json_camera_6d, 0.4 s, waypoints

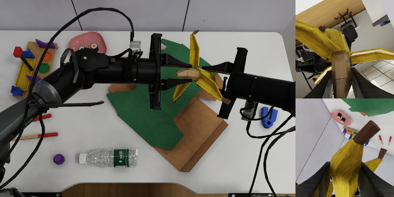R 141 -51 649, -74 -24 63, -27 96 4, 37. L 85 -57 600, 95 1 31, 1 -100 0, 26. Camera 856, 1 -39 -92
{"right": {"position": [0.141, -0.051, 0.649], "rotation": [0.612, 0.139, 0.779, -0.270, 0.962, 0.040], "gripper": 0.037}, "left": {"position": [0.085, -0.057, 0.600], "rotation": [-0.312, -0.005, 0.950, 0.013, -1.000, -0.001], "gripper": 0.026}}

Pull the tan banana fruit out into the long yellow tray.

{"right": {"position": [0.139, -0.048, 0.648], "rotation": [0.607, 0.133, 0.783, -0.258, 0.965, 0.036], "gripper": 0.000}, "left": {"position": [0.065, -0.058, 0.581], "rotation": [-0.304, 0.003, 0.953, 0.020, -1.000, 0.010], "gripper": 0.000}}
